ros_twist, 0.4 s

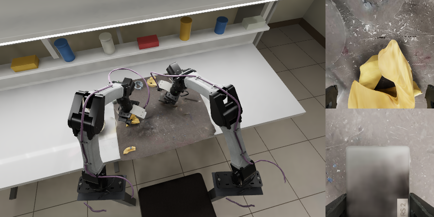R 435 -16 69, 15 34 -93, 92 -39 0, 55. L 340 191 36, -6 -10 -99, -95 32 2, 81. Camera -146 23 908, 52 0 -85, -3 -100 -1

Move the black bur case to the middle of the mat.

right_twist: {linear: {x: -0.014, y: 0.053, z: -0.037}, angular: {x: 0.02, y: 0.00, z: 0.69}}
right_gripper: {position: 0.040}
left_twist: {linear: {x: 0.000, y: 0.000, z: 0.000}, angular: {x: 0.00, y: 0.00, z: 0.00}}
left_gripper: {position: 0.080}
